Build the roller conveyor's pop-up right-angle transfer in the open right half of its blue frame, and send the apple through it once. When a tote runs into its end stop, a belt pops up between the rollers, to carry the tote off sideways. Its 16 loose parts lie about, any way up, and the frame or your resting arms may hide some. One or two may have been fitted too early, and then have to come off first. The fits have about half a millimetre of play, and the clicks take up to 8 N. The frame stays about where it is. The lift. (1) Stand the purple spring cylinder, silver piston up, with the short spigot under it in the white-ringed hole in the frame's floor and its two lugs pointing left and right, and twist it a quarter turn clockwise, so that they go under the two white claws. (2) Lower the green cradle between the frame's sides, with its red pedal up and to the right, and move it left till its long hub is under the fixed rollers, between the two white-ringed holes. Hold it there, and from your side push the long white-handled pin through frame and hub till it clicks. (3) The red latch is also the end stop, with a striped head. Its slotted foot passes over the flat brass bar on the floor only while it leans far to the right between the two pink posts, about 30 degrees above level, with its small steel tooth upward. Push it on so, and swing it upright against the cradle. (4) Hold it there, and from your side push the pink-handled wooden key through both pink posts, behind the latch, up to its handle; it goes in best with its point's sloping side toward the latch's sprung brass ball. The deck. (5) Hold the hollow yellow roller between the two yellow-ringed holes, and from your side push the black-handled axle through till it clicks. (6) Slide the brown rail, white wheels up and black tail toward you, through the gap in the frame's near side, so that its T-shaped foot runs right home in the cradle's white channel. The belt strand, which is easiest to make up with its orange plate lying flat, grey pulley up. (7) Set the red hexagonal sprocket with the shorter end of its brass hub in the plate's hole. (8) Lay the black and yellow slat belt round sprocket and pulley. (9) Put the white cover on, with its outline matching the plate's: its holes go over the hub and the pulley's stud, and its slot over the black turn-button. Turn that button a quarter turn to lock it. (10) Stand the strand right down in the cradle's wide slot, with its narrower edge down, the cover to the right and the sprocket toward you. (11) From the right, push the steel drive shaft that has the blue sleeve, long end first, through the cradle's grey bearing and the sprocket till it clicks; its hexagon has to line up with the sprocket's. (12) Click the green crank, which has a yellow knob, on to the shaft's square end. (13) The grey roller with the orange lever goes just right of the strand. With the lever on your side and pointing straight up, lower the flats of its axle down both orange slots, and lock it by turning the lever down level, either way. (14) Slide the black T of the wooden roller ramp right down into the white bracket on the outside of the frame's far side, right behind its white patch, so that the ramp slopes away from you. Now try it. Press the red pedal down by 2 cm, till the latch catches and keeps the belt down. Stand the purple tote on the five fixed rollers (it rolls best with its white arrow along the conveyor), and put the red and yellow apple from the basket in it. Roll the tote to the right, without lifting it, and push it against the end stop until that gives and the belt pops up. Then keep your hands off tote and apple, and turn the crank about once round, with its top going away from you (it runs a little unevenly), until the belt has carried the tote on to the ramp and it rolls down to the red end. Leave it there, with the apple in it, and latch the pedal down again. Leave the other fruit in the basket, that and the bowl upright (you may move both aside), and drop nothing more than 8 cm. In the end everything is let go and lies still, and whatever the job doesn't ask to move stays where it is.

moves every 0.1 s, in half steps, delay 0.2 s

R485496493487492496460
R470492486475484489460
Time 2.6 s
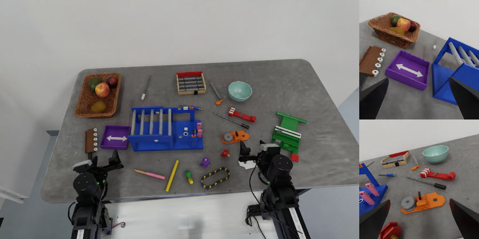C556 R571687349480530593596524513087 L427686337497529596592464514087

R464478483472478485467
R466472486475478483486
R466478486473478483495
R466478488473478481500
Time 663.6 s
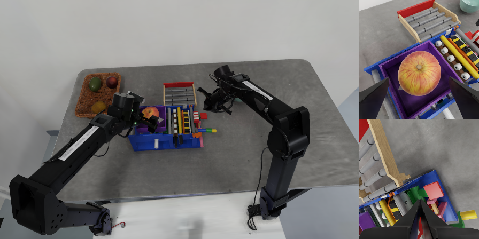C556 R525681386457587522579549462000 L467667368531572562589500455085

L492486501487532518500
L489506504487538518500
L489508504487540516500
L489502504490542512500
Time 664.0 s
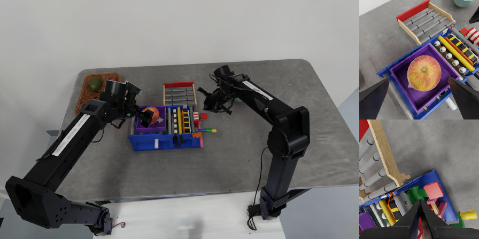C556 R525681386457587522579549462000 L465660368532577554583505444085

L489502502490544510500
L487504502489546506500
L487504502489546504500
L488502500492546499500
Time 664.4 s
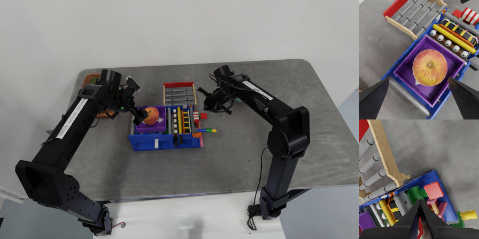C556 R525681386457587522579549462000 L461660371537584541566507425085

L488502498493546495500
L486500499496546491500
L486502499496546489500
L484502499499544484500
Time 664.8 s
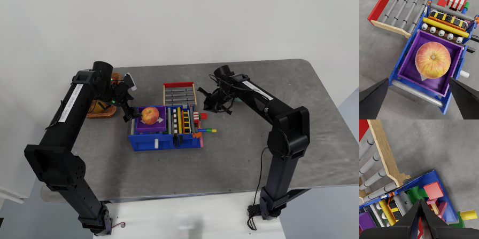C556 R525681386457587522579549462000 L457661373546585526544504410085

L482504499502544480500
L480518500505540474500
L480530500505538470500
L489544494500526476500
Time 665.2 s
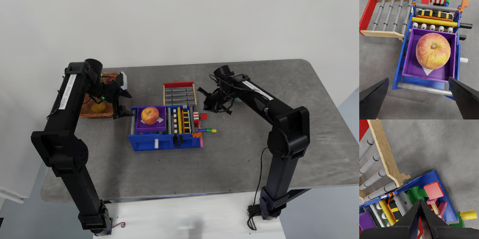C556 R525681386457587522579549462000 L452662375558581514520502402085

L501546486497514485500
L509542483496508489500
L508534489497504491500
L507516493497502491500
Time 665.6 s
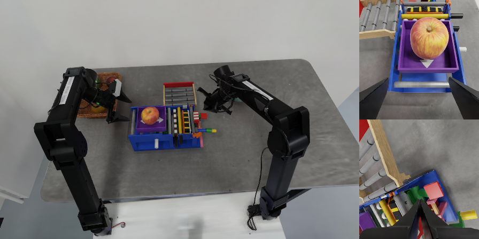C556 R525681386457587522579549462000 L449670375567574506507501400085

L508512491497500493500
L508514489495500493500
L506516489495500495500
L506512489495500495500
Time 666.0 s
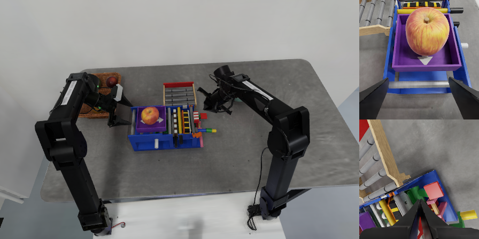C556 R525681386457587522579549462000 L450676373568573505506501400085

L506512489495500495500
L506510489495500495500
L506510489495500495500
L506506489495500495500
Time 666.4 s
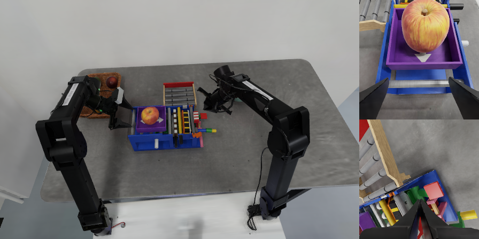C556 R525681386457587522579549462000 L450679373568573504506500400085

L506502491497500495500
L505498493497500495500
L505498495497500495500
L505498493495500495500
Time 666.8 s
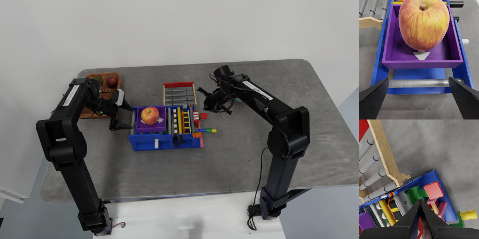C556 R525681386457587522579549462000 L450680372568573503505499400085

L505498495497500495500
L505498495497500495500
L503498496
hold
hold
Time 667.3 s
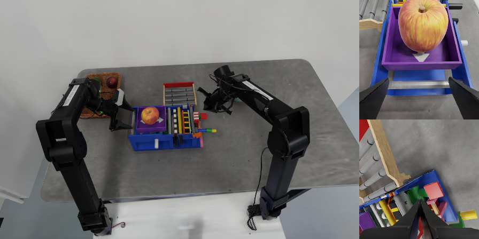C556 R525681386457587522579549462000 L450680372569572503505499400085

hold
hold
L508500499500498500475
L514502499502498498475
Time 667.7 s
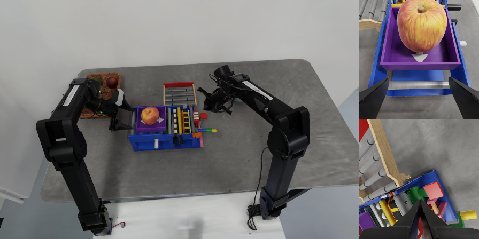C556 R525681386457587522579549462000 L451680371570572502505498400085

L518502499502498498486
L518502501
L530500501
L542498504
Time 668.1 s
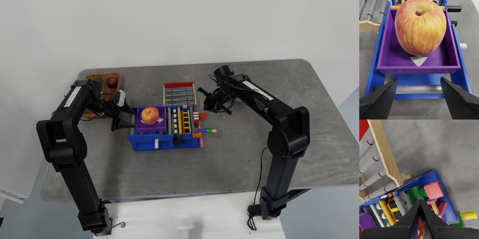C556 R525681386457587522579549462000 L453681371570571503506498400061

L550498505
L550498505
L548498507
L546498506
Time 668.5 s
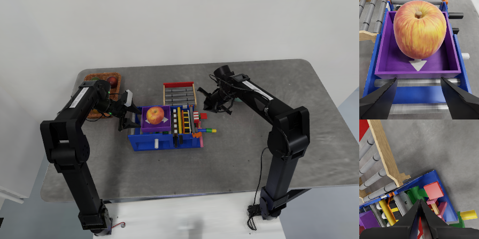C556 R525681386457587522579549462000 L460681371570571503505498400061

L546500506
L546500506
L541502507
L535502506
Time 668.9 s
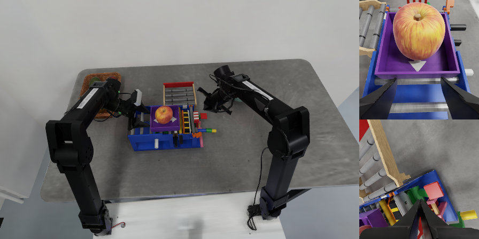C556 R525681386457587522579549462000 L469680371571571502505498400061

L527502507
L515502507
L511502506
L513502506
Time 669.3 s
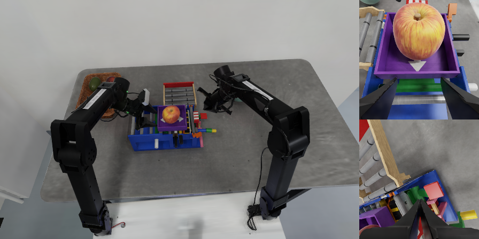C556 R525681386457587522579549462000 L476680371571571502505498400061

L517500505
L515502505
L515502507
L513502506
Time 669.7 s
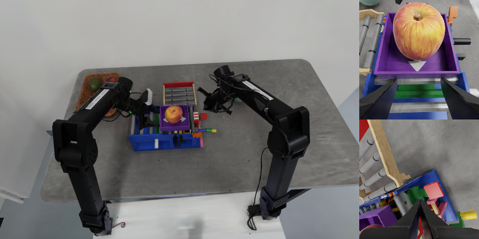C556 R525681386457587522579549462000 L479680372571571502506498400061

L509502506
L503502507
L501502506
L499502506
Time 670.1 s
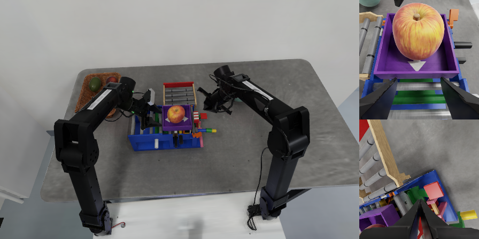C556 R525681386457587522579549462000 L481680372571571502506498400061

L499502506
L499502506
L501500504
hold
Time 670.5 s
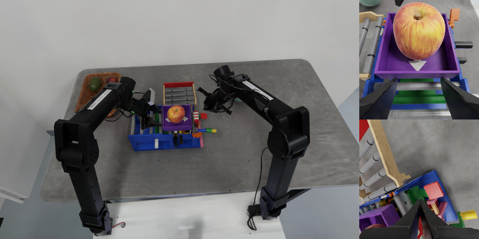C556 R525681386457587522579549462000 L480681372570571503506498400061

hold
L506500501
L510500502
L514498502
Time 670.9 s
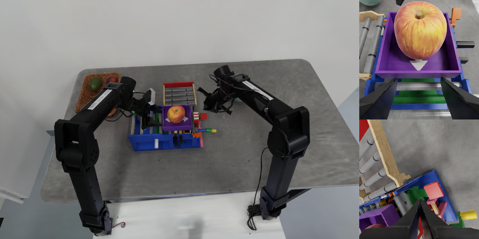C556 R525681386457587522579549462000 L481681372570572503506498400061

L516500503
L516500503
L516498503
L516498503
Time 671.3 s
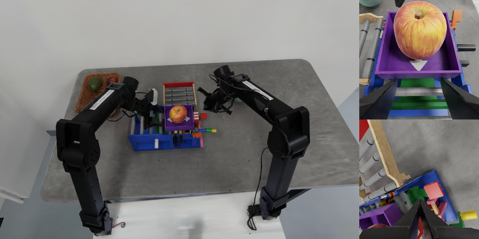C556 R525681386457587522579549462000 L483681372570572503506498400061

L520496504
L518496503
L512496502
L508494501
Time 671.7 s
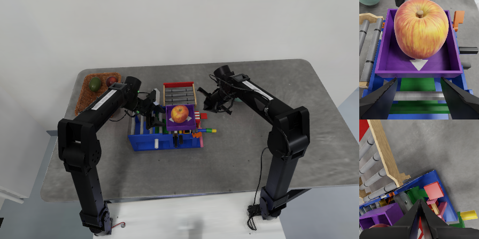C556 R525681386457587522579549462000 L485681372569573503507498400061

L508494501
L508496501
L508496501
L506496503
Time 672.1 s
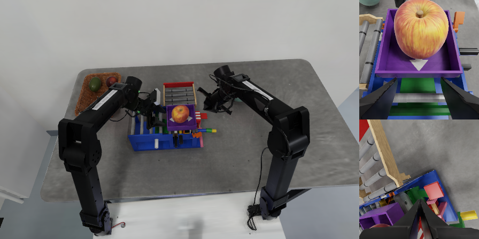C556 R525681386457587522579549462000 L485681373569573503507498400061

L502496500
hold
hold
hold
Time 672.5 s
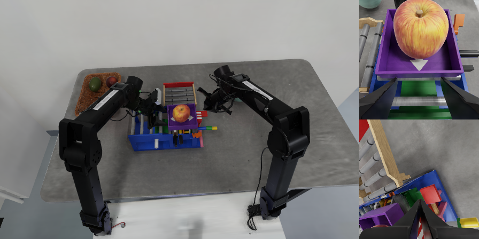C556 R525681386457587522579549462000 L486681373569572504506499400061

R506488501502484498540 L490490498
R511474504507470495540 L480482496
R516466503509458496530 L470478497
R516468499509454496510 L468480496
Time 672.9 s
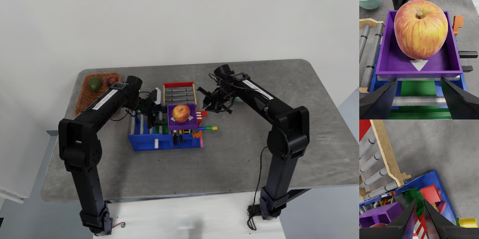C556 R525680387456587521581548467020 L486680373570571503507498400061

R515468495509454497500 L469480494
R516468493508454499500 L469480494
R516468493510454500500 L478486496
R516468491510454502500 L489496496
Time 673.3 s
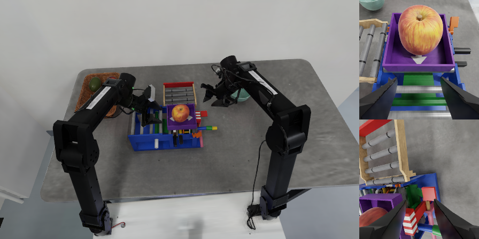C556 R529673388453587515587548492040 L481676373570571504507498400061

R516470489511454504500 L497500495
R517470487511454506500 L496500497
R517474487511454506500 L496502497
R515478484511454508500 L496500497
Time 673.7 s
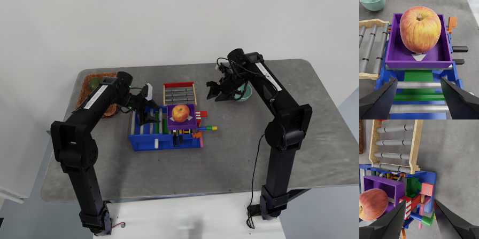C556 R533667387449586509585549519040 L479674373571571504507498400061

R513484482512454510500
R513488482512454510500
R513494484514456513500
R513500484514456515500
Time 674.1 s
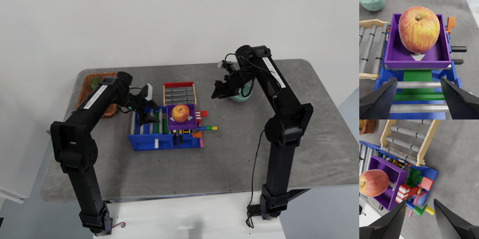C556 R537663386445583501575549544040 L479674372570571503506498400061

R513510484515458519500
R513516484515458521500
R511526482514460523500
R512532480514460525500
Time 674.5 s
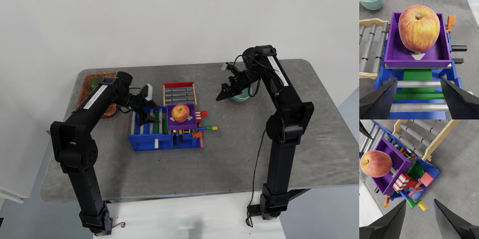C556 R541664384439579494557549566040 L479674372570571503506498400061

R512538480515462527500
R512542478517464528500
R511544475519466530500
R511544475523468533500
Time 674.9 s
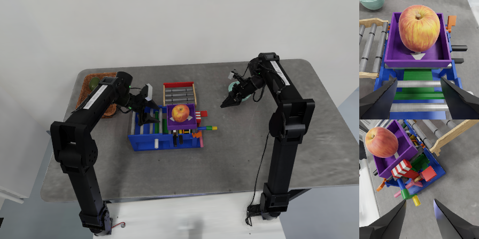C556 R545671381432571486534548581040 L479674372570572503507498400061

R503524484516480525500
R501518484514486523500
R500518480514486523500
R504522478514488523500
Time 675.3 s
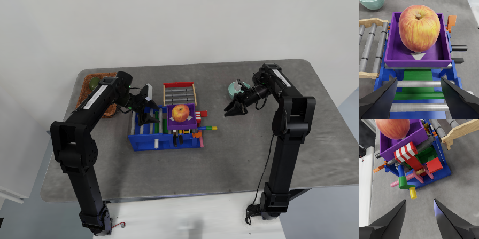C556 R548679378425563481513542590040 L479674372570572503507498400061

R502510488511492518500
R500506490509494516500
R496504487507494516500
R499508486505496515500
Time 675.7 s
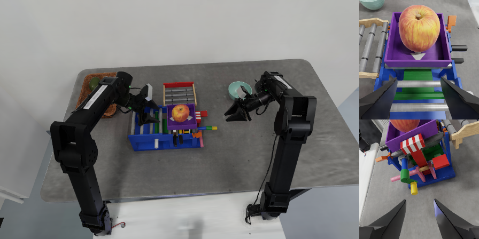C556 R549683375420557481503535594040 L479674372570572503507498400061

R498506487505498515500
R500506488506498513500
R498504487506496513500
R498502487504496513500
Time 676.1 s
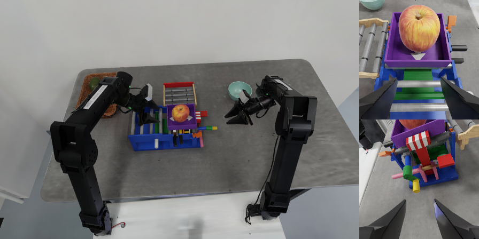C556 R550686373418554481498530595040 L479674372570572503507498400061

R497500491500500510500
R495496493497502508500
R495494495497502508500
R494494497497502506500
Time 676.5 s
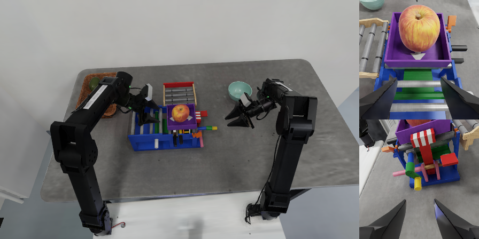C556 R550687372416551481494526596040 L479674372570572503507498400061

R495494495495502505500
R495494495495502505500
R497494495495502505500
R496496497
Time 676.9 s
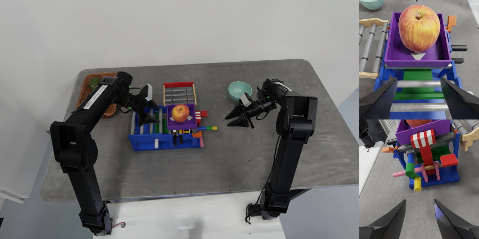C556 R550687372416551481494526596040 L479674372570572503507498400061

hold
hold
hold
R487508496
